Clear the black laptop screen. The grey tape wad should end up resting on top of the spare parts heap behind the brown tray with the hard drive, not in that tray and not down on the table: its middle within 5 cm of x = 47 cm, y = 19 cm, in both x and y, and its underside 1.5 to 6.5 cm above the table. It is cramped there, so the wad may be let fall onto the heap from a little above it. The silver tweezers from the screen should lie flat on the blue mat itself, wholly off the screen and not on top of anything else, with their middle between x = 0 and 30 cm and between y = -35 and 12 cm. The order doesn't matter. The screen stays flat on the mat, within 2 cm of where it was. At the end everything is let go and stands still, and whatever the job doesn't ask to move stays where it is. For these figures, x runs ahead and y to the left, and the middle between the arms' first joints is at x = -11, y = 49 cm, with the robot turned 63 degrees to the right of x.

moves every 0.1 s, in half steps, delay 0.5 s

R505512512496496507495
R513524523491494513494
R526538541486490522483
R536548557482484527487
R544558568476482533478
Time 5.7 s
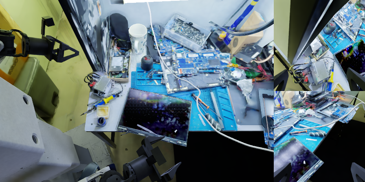C565 R522645265582534546549499413089e381639194 L432630355570562536566463435089e307621275

R551564572473482535484
R550568569474482532482e652518507
R546576562474484532490e745476393
R539550534481488519495e705466384
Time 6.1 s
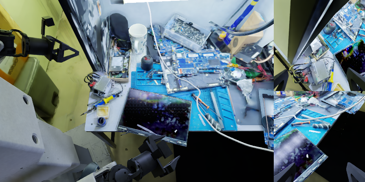C565 R525654272572551547555500416069e391642196 L432630355570562536566463435089e307621275

R536556517477490518496e686462398
R536576512475492518500e671460422
R534576509478492516500e640464447
R536558501485496508500e606470465
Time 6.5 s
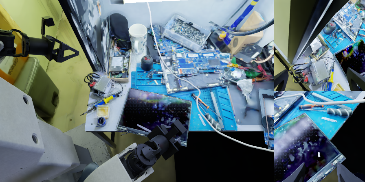C565 R530665286555568548563503423042e412645196 L432630355570562536566463435089e307621275

R536536487489500499500e565478475
R524520488
R506516497
R499516502
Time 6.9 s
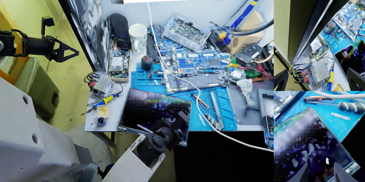C565 R531674292545576546567504426038e432643187 L432630355570562536566463435089e307621275

R503512499e531484480
R503510499e538480475
R511504492
R524494485
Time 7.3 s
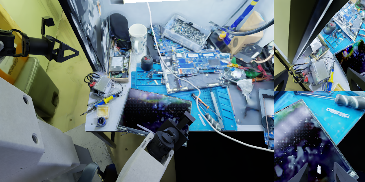C565 R536680290546578542567500426038e444639182 L432630355570562536566463435089e307621275

R510496494
R504500497
hold
hold
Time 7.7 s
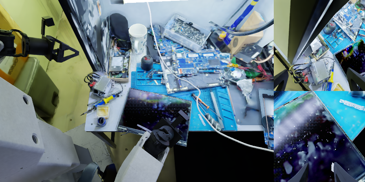C565 R534683292544579543568501427038e446638181 L432630355570562536566463435089e307621275

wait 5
R502506496
R502510496
R500512496e520486483
R499512497e526482480
R506510492500500500493
R512506490500502500493
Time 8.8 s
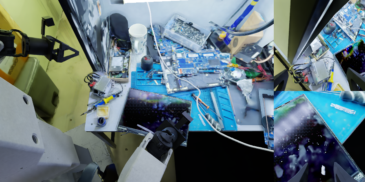C565 R536682291546578542567500426038e448637180 L432630355570562536566463435089e307621275

R503508495500500500494
R498508499e524484485
R501506498e530480482
R508500493
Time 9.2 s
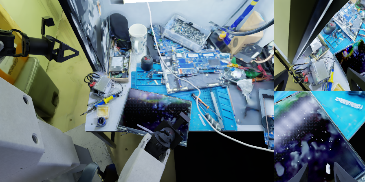C565 R535685290545579542568501426034e450635177 L432630355570562536566463435089e307621275

R507500495
hold
hold
hold
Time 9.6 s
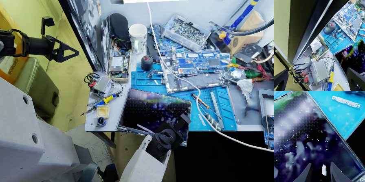C565 R535687291545578543568501426028e453634176 L432630355570562536566463435089e307621275

R498502499499500502473
R498502499499500502473
R499500502500500500488
R499502497500500500495
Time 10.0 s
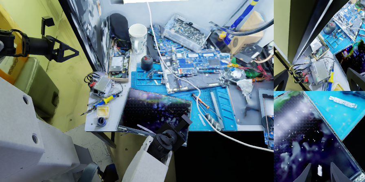C565 R536687289546578542568500426028e455632175 L432630355570562536566463435089e307621275

R501500498500500500495
R500500500500500500495
hold
hold
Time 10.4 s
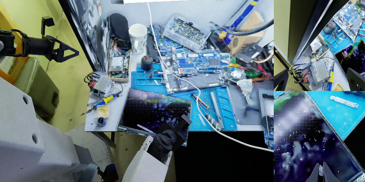C565 R536687290545578542568501426006e455632175 L432630355570562536566463435089e307621275

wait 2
R499480502
R501458503
R486430522503492499496
R469414538505486496496e535476484
R442426564508474493496e548470482
R429440580510464489496
R424456589512460490496
R414468595514460491496
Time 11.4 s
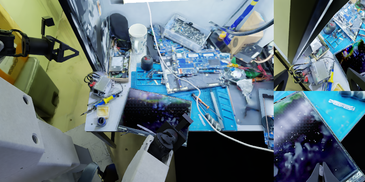C565 R535680290545579543568501427005e456631174 L432630355570562536566463435089e307621275

R412470596514460491496
R416468596515460492496e549486532
R417466603516460495496e552488543
R421464603514460494496
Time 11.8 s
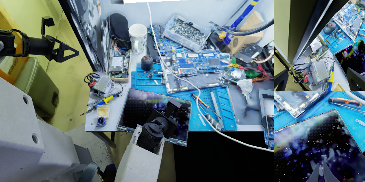C565 R521670305537574556583500445005e463628173 L432630355570562536566463435089e307621275

R428468609516464495496
R424474611518466496496
R424484616517468498496
R426486620516470499496
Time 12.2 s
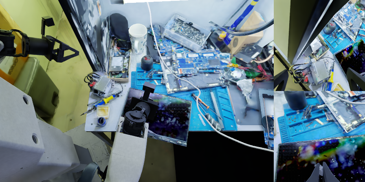C565 R499667324519568571596502472005e469627179 L432630355570562536566463435089e307621275

R441490627514476498496
R450492632515482501496
R462502629513490500496e473526617
R469510624511496501496e461526613
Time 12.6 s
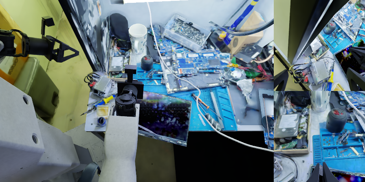C565 R483664344502559581600501497005e475628193 L432630355570562536566463435089e307621275

R474514606510500503496
R476516589508500502496
R483508563506500501496
R490504545
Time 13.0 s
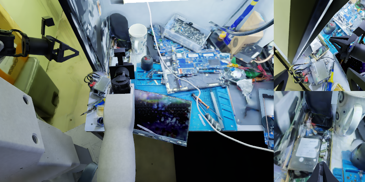C565 R474664368492552585599499510005e475631213 L432630355570562536566463435089e307621275

R498498521
R503496508
R501496503
R499496502
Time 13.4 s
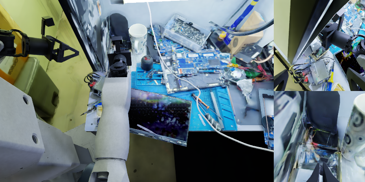C565 R469668386491548588600501510005e470634228 L432630355570562536566463435089e307621275

R499496502
R499496502
hold
hold
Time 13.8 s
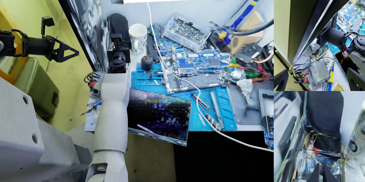C565 R470668388491547588600500510005e468634233 L432630355570562536566463435089e307621275

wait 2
R498508517502500501496
R499516533
R495526556504502500496
R489524573506502501496
R483526568
R484520557502500501496
R493514544
R498514535
R495510527
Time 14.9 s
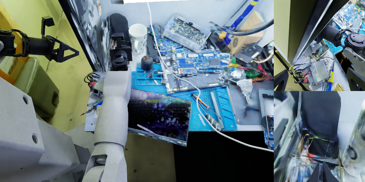C565 R471673397493545589600500508005e466633240 L432630355570562536566463435089e307621275

R496510521
R494508515
R494506515
R496504512
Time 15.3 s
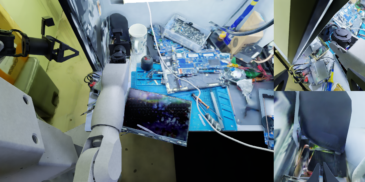C565 R469676406493543590600501508005e462632251 L432630355570562536566463435089e307621275

R497502510
R497500505500500500515
R496500503500500500515
R497502501500500500512
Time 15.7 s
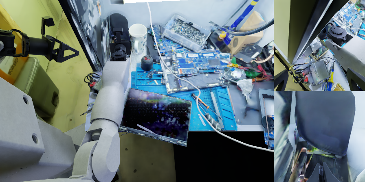C565 R469678409493544590600501508005e461631254 L432630355570562536566463435089e307621275

hold
hold
hold
hold
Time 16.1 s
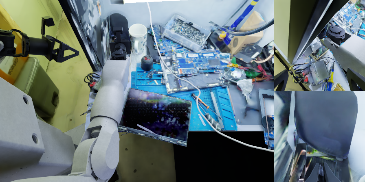C565 R469679410493544590600500508018e461631256 L432630355570562536566463435089e307621275

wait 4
R501490480
R502480461
R509466426497498501500
R516472396493498501500
R527470379489498499500
R527480413492498498500
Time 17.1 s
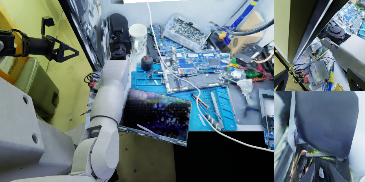C565 R468677410493543590600500508019e462631253 L432630355570562536566463435089e307621275

R525474414490496497500
R514478439491496500500
R513466423489488499506e530490434
R522488437488492498506e523490451
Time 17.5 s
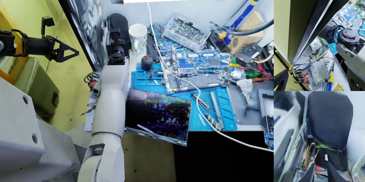C565 R468670394490546588599500511019e467633240 L432630355570562536566463435089e307621275

R529476414484490496500
R539482385472482492500
R544472363466470491500
R570484356462468482505
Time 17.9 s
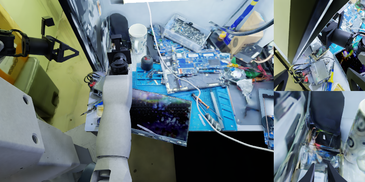C565 R470666380486552584599501516021e474631225 L432630355570562536566463435089e307621275

R579490356459466479505
R574496358458462476500e599384443
R569504355458458473500e591380451
R572506353458454469500e584376456
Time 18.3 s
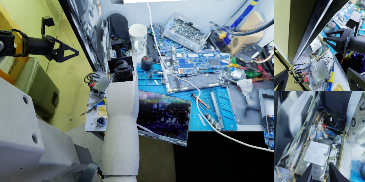C565 R472663361475565572595503530024e484624214 L432630355570562536566463435089e307621275

R579508347457452466500e575376460
R584514343459450463500e562386458
R586516344460450459500e548400455
R578522354465454459500e529426452
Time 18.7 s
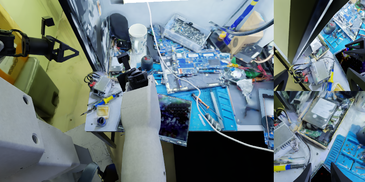C565 R482664338471582548586501551028e500608204 L432630355570562536566463435089e307621275

R570524374472460463500e512454452
R549524415484474474500
R524534436490482484500
R512534459494488490500e482524475
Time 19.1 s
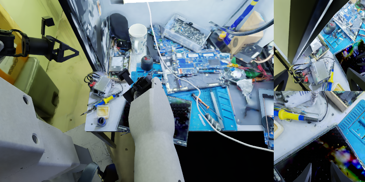C565 R491669314478596520568500573028e509593198 L432630355570562536566463435089e307621275

R508532475497494494500e473542479
R502534488
R491542479
R495528488
